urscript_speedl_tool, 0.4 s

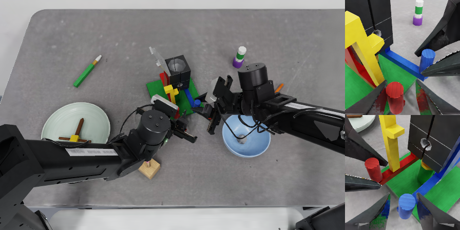R 71 615 353, -74 59 32, 38 -2 93, 30. L 20 615 335, 46 43 78, 86 0 -51, 30. Camera 713, 0 89 46, 100 0 0

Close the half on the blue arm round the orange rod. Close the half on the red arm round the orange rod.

speedl(in_tool([0.001, -0.003, 0.001, 0.00, 0.00, 0.00]), a=5) # right
rq_move(163) # right
speedl(in_tool([-0.001, 0.002, 0.001, 0.00, -0.01, 0.00]), a=5) # left
rq_move(163) # left
